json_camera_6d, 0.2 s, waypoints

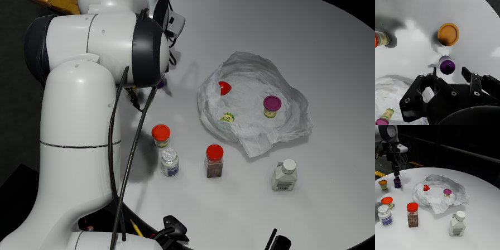R -94 -170 1343, 1 55 83, -44 -75 50, 69. Camera 1101, 0 -55 -83
{"arm": {"position": [-0.094, -0.170, 1.343], "rotation": [-0.897, 0.371, -0.240, -0.442, -0.746, 0.498], "gripper": 0.069}}

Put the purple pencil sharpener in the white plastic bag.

{"arm": {"position": [-0.093, -0.162, 1.369], "rotation": [-0.900, 0.370, -0.231, -0.436, -0.760, 0.483], "gripper": 0.069}}
